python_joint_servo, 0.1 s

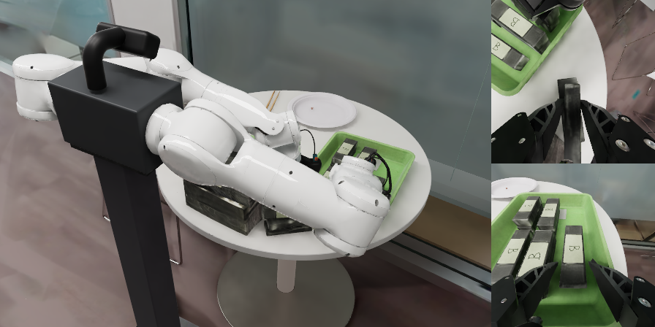R joints -69 -17 40 -93 83 18 -18, 502 -396 53, 71 -1 -71, -1 -100 0, 52. L joints 12 -107 14 -68 -130 47 48, 327 -263 76, 15 -22 -96, -83 -56 0, 22. Camera -537 -608 922, 69 41 -60, 50 -86 -1
right.servo_j([-1.201, -0.300, 0.699, -1.629, 1.450, 0.308, -0.315])
right.gripper.move(0.052)
left.servo_j([0.213, -1.868, 0.242, -1.192, -2.272, 0.814, 0.835])
left.gripper.move(0.022)

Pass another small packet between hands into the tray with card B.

right.servo_j([-1.201, -0.220, 0.724, -1.707, 1.518, 0.323, -0.324])
right.gripper.move(0.053)
left.servo_j([0.161, -1.853, 0.198, -1.233, -2.344, 0.828, 0.890])
left.gripper.move(0.008)
